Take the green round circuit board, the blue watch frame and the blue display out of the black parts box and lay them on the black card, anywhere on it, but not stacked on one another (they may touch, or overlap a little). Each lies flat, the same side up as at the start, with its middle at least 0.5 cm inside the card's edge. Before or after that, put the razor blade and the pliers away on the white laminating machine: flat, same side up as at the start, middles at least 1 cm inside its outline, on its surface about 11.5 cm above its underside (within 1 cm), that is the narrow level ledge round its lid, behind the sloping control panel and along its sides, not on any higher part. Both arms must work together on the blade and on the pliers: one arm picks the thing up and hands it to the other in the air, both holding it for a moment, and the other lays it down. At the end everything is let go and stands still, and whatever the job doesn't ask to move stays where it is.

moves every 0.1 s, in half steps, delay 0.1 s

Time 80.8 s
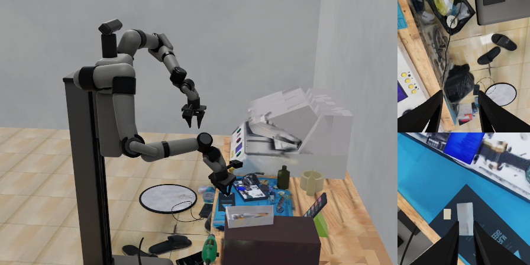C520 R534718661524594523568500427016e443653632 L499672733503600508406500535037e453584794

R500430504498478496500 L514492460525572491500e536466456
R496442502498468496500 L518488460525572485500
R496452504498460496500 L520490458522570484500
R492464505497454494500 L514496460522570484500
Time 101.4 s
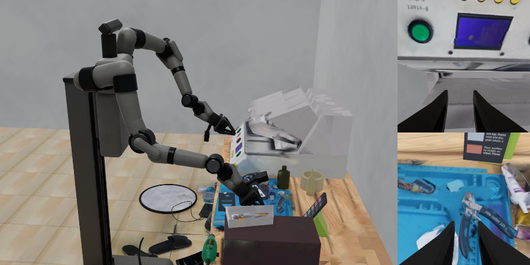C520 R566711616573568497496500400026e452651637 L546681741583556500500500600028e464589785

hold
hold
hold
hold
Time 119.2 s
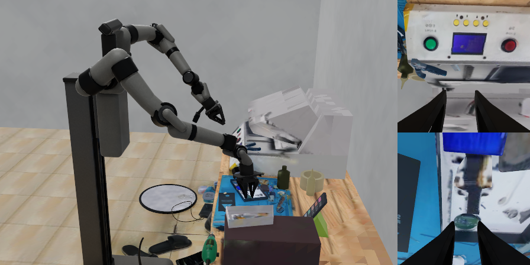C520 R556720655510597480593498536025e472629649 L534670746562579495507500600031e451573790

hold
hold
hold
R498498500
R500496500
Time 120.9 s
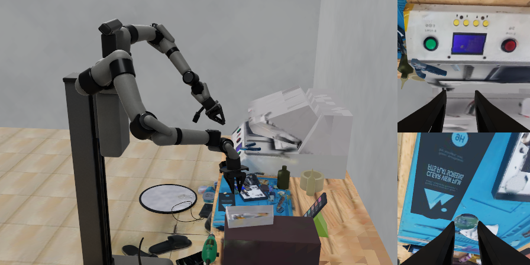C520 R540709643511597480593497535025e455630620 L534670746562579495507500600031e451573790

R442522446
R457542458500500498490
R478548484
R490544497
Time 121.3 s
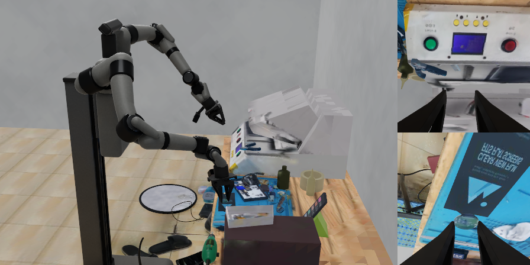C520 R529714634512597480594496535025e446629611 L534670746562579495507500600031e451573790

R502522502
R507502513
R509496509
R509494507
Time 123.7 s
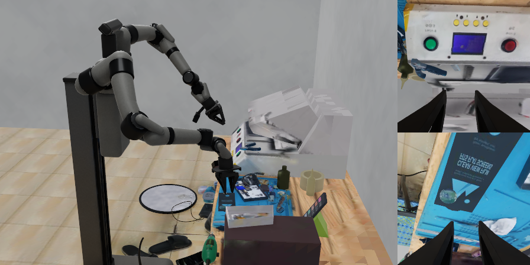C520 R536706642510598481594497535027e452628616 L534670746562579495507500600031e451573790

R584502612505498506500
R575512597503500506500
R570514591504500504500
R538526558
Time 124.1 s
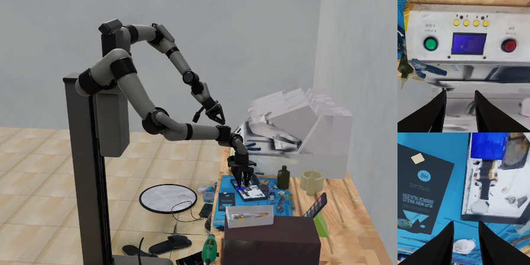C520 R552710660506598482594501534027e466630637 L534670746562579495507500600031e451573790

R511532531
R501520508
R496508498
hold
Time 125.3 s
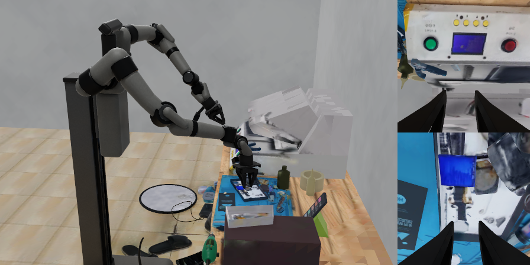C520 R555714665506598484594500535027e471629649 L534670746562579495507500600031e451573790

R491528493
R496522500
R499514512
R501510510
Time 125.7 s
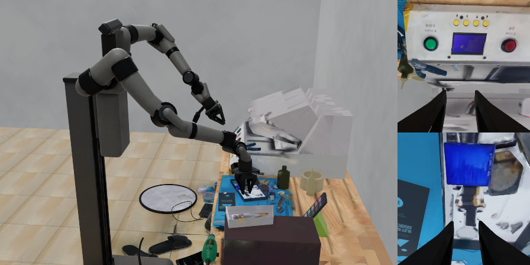C520 R554719662506598483594500534027e472629650 L534670746562579495507500600031e451573790

R501510508
R499508506
R499504508
R501504508500500500479
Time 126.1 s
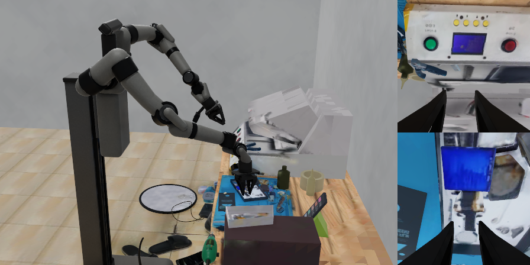C520 R554721662506598483594500534027e472629652 L534670746562579495507500600031e451573790

R499504506500500500479
R499502510500498500491
R499504506
hold
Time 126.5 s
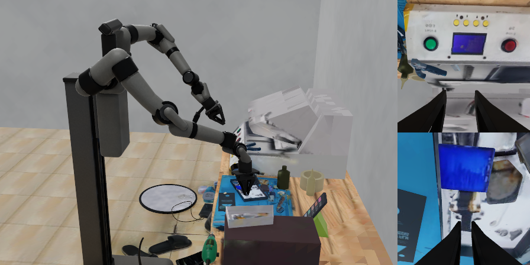C520 R554721663506598482594501534011e472629653 L534670746562579495507500600031e451573790

hold
hold
hold
hold
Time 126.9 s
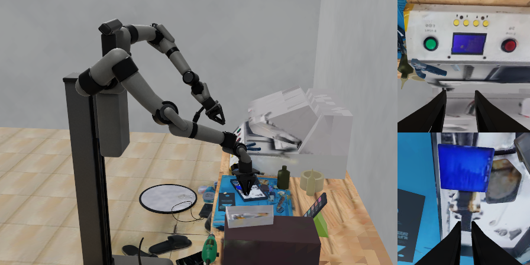C520 R554721663506598482594500534011e473629653 L534670746562579495507500600031e451573790

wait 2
R500498496
R501494494
R507490487
R508486481
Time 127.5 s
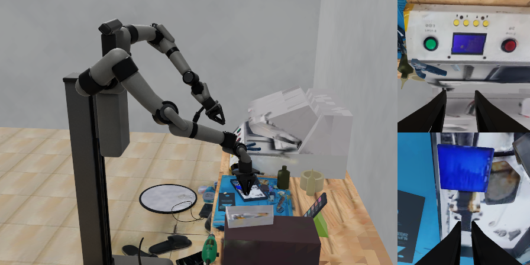C520 R554721664506598483594500535011e473629653 L534670746562579495507500600031e451573790

R510478479
R510474477
R507458475
R504442479498504498490
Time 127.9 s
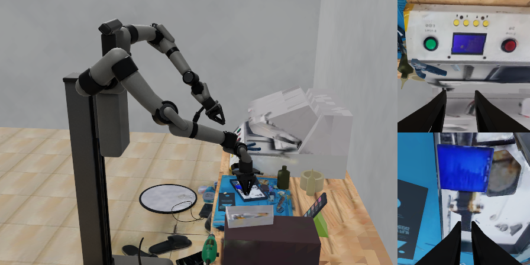C520 R554719662505599484594501535011e472628650 L534670746562579495507500600031e451573790

R485450451498514496490
R463468415498522496490
R444490391496526500490
R436504390496528502490
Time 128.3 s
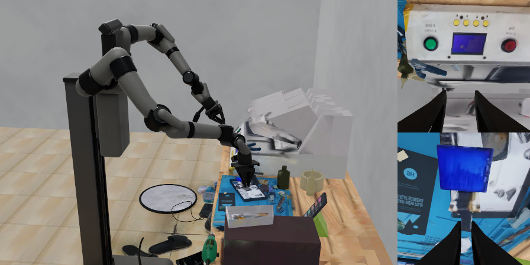C520 R552709654508598484596496527011e466628635 L534670746562579495507500600031e451573790

R433508402498526502490
R438502410498524500490
R454518430498520500490
R464540447498514502490
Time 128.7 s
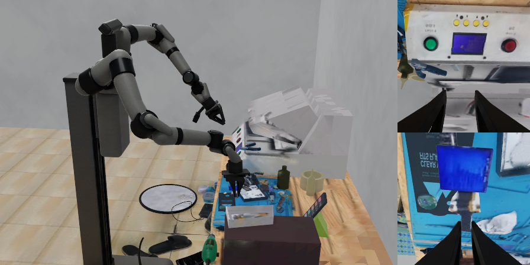C520 R541710636505598482599497511011e457629621 L534670746562579495507500600031e451573790

R480546478502508502490
R493538491
R504516498
R507500509
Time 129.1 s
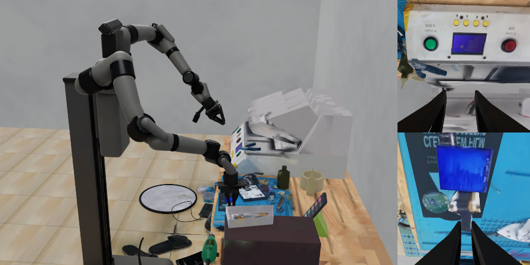C520 R536719630502598482600498505011e454632620 L534670746562579495507500600031e451573790

R506492503
R506492501
R506492499
R506492499
R504494500
R502496498
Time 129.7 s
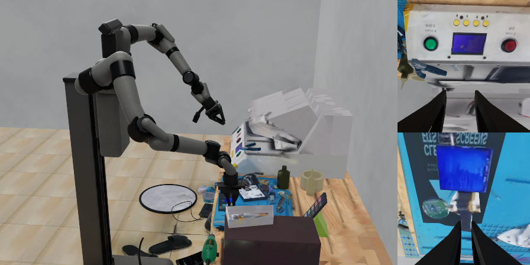C520 R536719632503598483600498505011e454632621 L534670746562579495507500600031e451573790

hold
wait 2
R504504498498500498490
R506506497496502498490
R504506500
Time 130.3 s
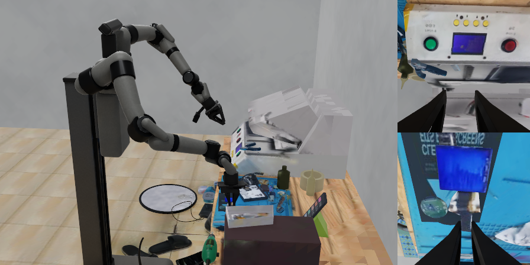C520 R537719631504598482600498506011e454632621 L534670746562579495507500600031e451573790

R500506504
R500504502500500500514
R500504498500500500510
R500502500500500500508
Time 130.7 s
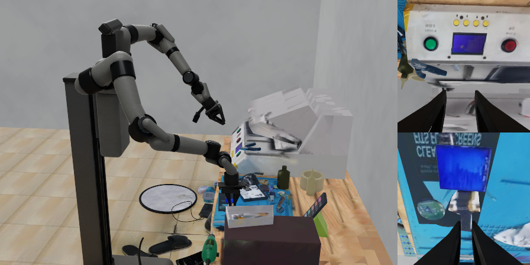C520 R537720632504598481600497505016e455633622 L534670746562579495507500600031e451573790

R500500500
R500474500
R500452502
R501432528502496502519
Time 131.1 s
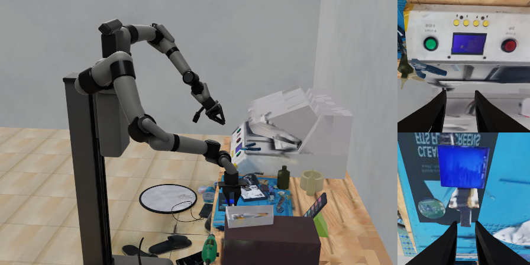C520 R537717632504598481600497506020e455632621 L534670746562579495507500600031e451573790

R505426550504492504519
R510458597509484505511
R513490623511480507500
R513506647513474509500
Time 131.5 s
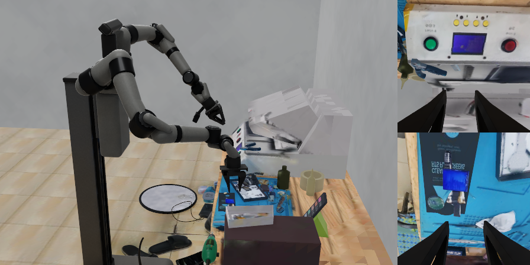C520 R540706645505599485599497513038e457628621 L534670746562579495507500600031e451573790

R512510650511472509500
R513506645511474509500
R513504647511474509500
R514510635509476507500
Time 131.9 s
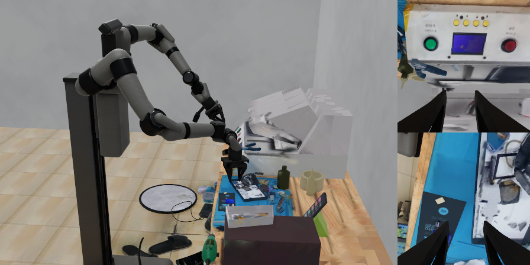C520 R542709673500600494595502530038e465631636 L534670746562579495507500600031e451573790

R513518625509478507500e539484602
R510528575506488503500e526486576
R506530534
R503520506
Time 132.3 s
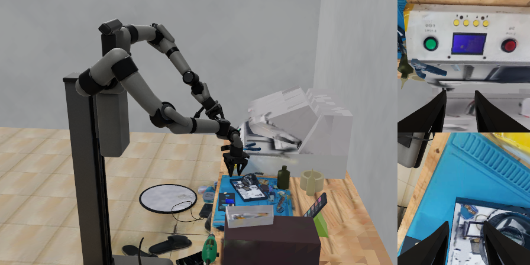C520 R545713693497600498591503541038e471630652 L534670746562579495507500600031e451573790

R498510498
R498504502
hold
hold
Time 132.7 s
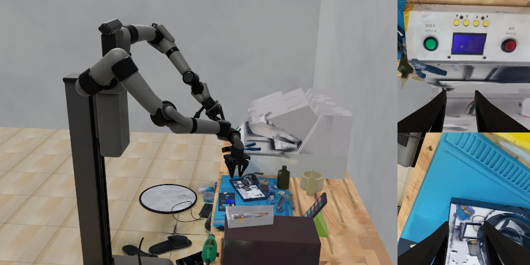C520 R545715692498600498591503541038e471630654 L534670746562579495507500600031e451573790

hold
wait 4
R500508500500500502492
R498516502500500502492
R496518502500500502495
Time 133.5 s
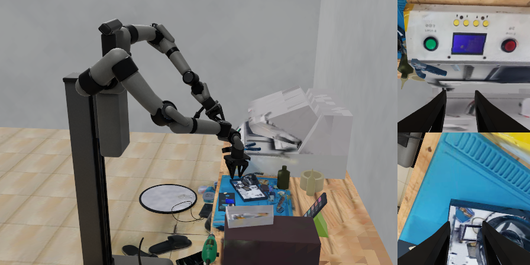C520 R545716692497600498591504541033e471629655 L534670746562579495507500600031e451573790

R496516504
R500512502
R498508502
R498504502
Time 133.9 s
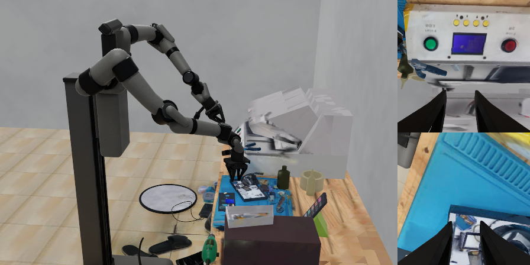C520 R545719693496600498591504541030e472629658 L534670746562579495507500600031e451573790

R496504500
R496504500
R496502498
R496502498
R496504500
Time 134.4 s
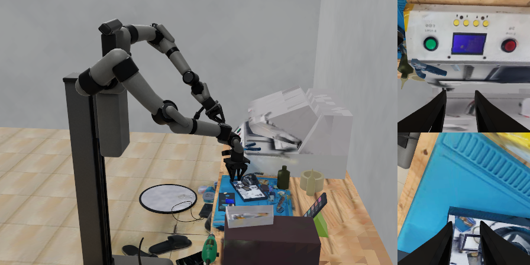C520 R545719693497600498591504541030e472630658 L534670746562579495507500600031e451573790

R498504496
hold
R498502496
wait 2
R498504500
R498506498
R498508496
R498510496
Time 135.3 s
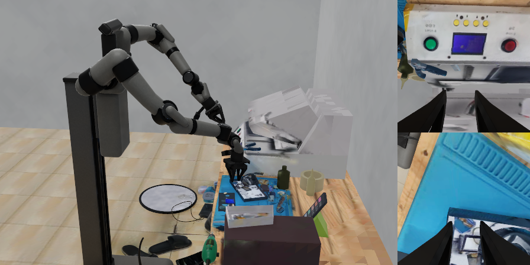C520 R545720693497600498591504541030e472630658 L534670746562579495507500600031e451573790

R498508500
R498506502
R500504504
R500504502
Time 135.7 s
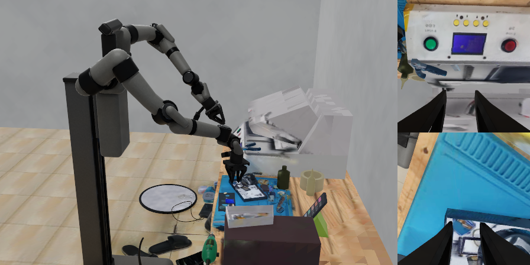C520 R544721692496600498591504541030e472630658 L534670746562579495507500600031e451573790

R500502502500500500485
R500502502500500500485
R498502502500500500492
R498502500500498500492
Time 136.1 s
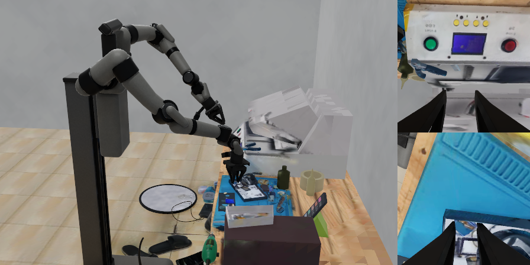C520 R544721692496600498591504541023e472630659 L534670746562579495507500600031e451573790

R500502500500498500492
hold
hold
hold
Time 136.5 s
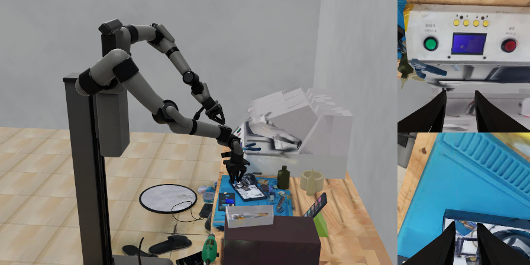C520 R544721692496600498591504541023e472630659 L534670746562579495507500600031e451573790

R500498498
R500496498
R502490496
R503486492
R507480489
R509472489
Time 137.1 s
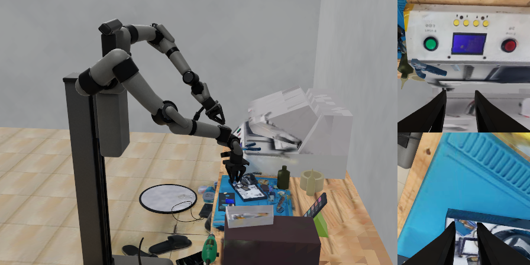C520 R544721692496600499591504542023e472630657 L534670746562579495507500600031e451573790

R505458487
R504444483
R491454453500502496490
R476470422
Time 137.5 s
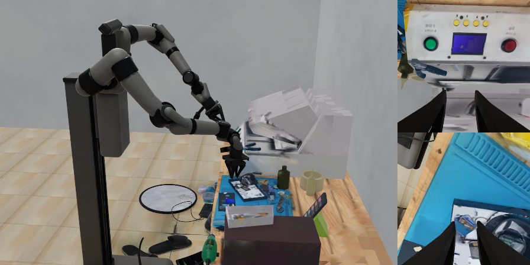C520 R543714692496600500590503543023e470630650 L534670746562579495507500600031e451573790

R461490394
R458496390496504500490
R457498398
R458498408500502498490
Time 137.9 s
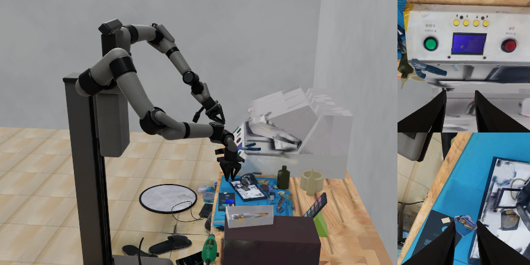C520 R536711674498600500591502542023e463630631 L534670746562579495507500600031e451573790

R466522427
R476540446
R488542479
R497532494
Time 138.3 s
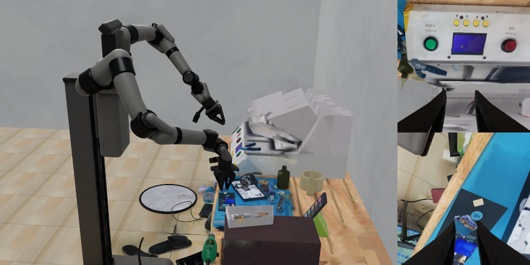C520 R530716662498600500591502541023e457629622 L534670746562579495507500600031e451573790

R504514500
R509496509
R511490505
R511490505
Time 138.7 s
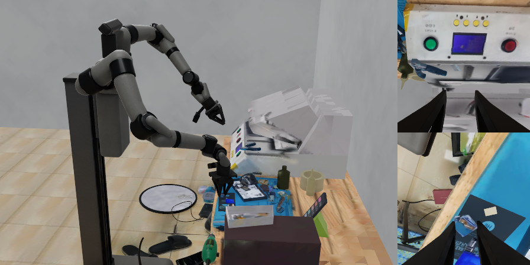C520 R529721661497600499591503541023e457631623 L534670746562579495507500600031e451573790

R510490503
R510490503
R508492501
R504496502
R502498502
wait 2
R504500504
R504500504
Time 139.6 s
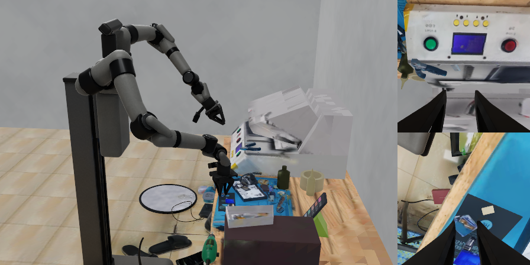C520 R529720661498600499591502541023e457631623 L534670746562579495507500600031e451573790

R502502502500500498514
R499504494498502500510
R497504494498502500507
R495502494
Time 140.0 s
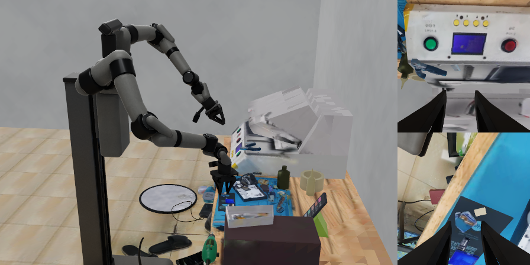C520 R530719662499600500591501542033e457631623 L534670746562579495507500600031e451573790

R497476494
R497452494
R492420477
R489400455
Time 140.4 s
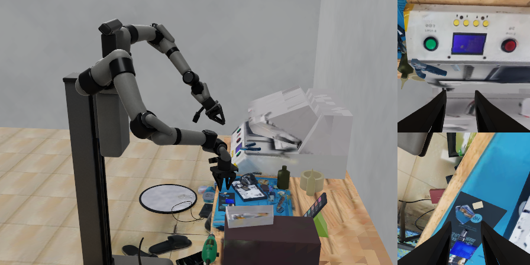C520 R530713663500600501591500542033e456628620 L534670746562579495507500600031e451573790

R484402425
R481410412
R482436425
R488456447
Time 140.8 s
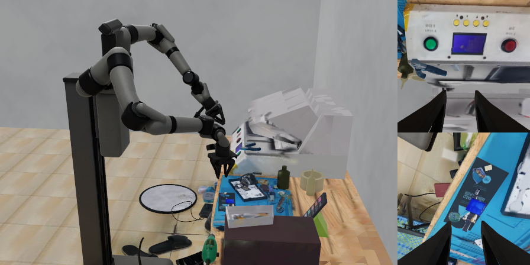C520 R528695651500600500591500541033e451617610 L534670746562579495507500600031e451573790

R490480479
R491494495
R494500499
R494500499
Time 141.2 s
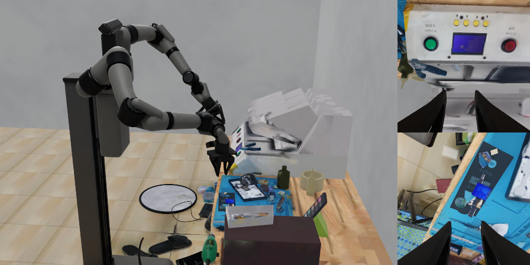C520 R527691646500600499591500541033e449613607 L534670746562579495507500600031e451573790

R494500499
R494498499
R496500498
hold
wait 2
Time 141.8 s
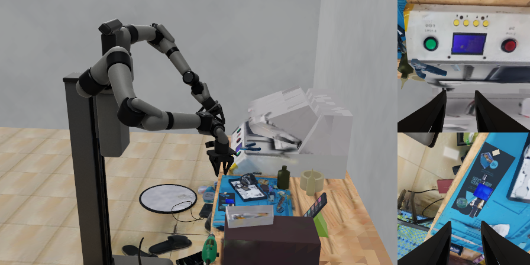C520 R526691646499600499591501541033e449613606 L534670746562579495507500600031e451573790

hold
hold
hold
hold
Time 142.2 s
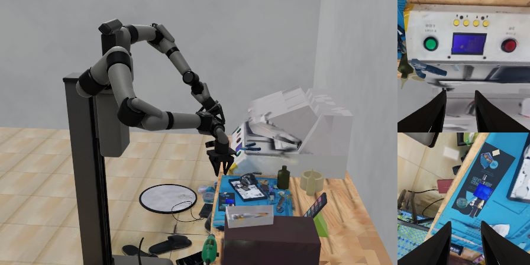C520 R526691646499600499591501541033e449613606 L534670746562579495507500600031e451573790

hold
hold
hold
hold
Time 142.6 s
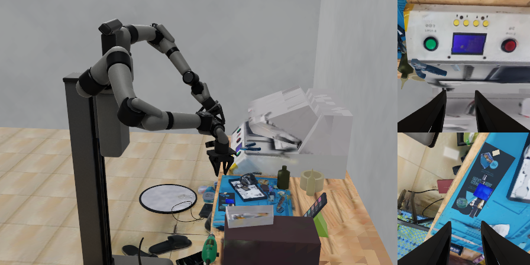C520 R526691646499600499591501541033e449613606 L534670746562579495507500600031e451573790

hold
hold
hold
hold
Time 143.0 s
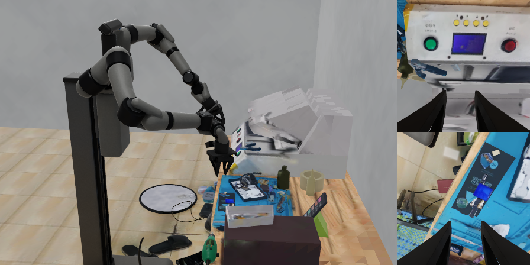C520 R526691646499600499591501541033e449613606 L534670746562579495507500600031e451573790

done
